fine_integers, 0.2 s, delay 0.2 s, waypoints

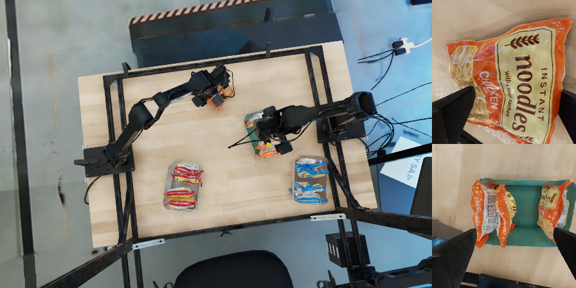R -18 -175 196, -2 9 -100, 98 22 0, 79. L 229 15 26, 12 -23 -97, -45 85 -26, 77. Camera -209 74 1448, 15 -2 -99, -15 -99 0
-1828,-17483,19601,-19179,-23904,-866,7879,22945,1519,2618,-7354,29670,-3937,7685

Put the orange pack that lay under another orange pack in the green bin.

-1851,-17507,19586,-19117,-23985,-886,7975,23018,1415,2418,-7053,28412,-7567,4964
